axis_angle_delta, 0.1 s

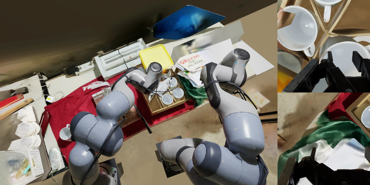R 300 -561 280, 0 -1 -100, 64 77 -1, 88. L 434 -232 116, 0 0 -100, -60 80 0, 43. Camera 61 -20 1200, 33 -11 -94, -31 -95 0

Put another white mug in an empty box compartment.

right position: 0.0 0.0 0.0
left position: 0.3 -0.2 -1.6; rotation: -0.07 -0.13 -0.99 0.4; gripper: 8.3
